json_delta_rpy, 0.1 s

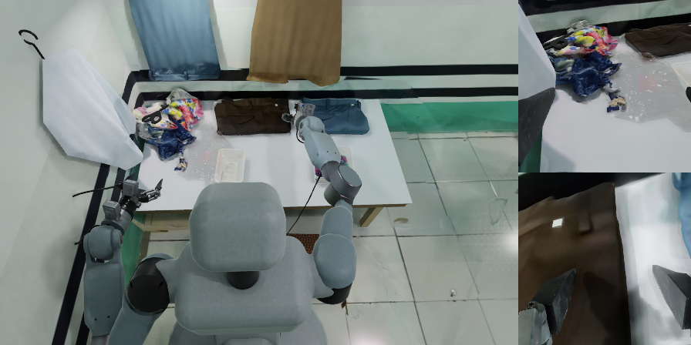R 871 -225 21, 76 19 -62, -1 -95 -31, 68. L 418 344 227, 93 -23 -29, -25 -97 -3, 101. Camera -170 -21 1194, 52 -3 -85, -4 -100 1

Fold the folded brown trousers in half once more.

{"right": {"position": {"x": -0.3, "y": 0.2, "z": -1.6}, "grip": 0.66}}
